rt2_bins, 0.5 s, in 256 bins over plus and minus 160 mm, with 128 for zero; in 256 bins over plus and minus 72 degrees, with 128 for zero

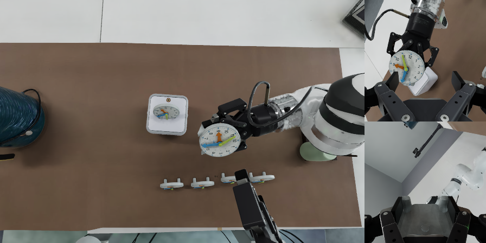R 489 -59 343, -30 95 2, -74 -22 -64, 69. L 393 -127 417, 66 -4 -75, -65 -52 -55, 88. Camera 467 7 765, 14 -1 -99, 0 -100 1

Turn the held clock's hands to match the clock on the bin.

0 128 128 128 128 128 128 114 137 136 124 122 128 135 1
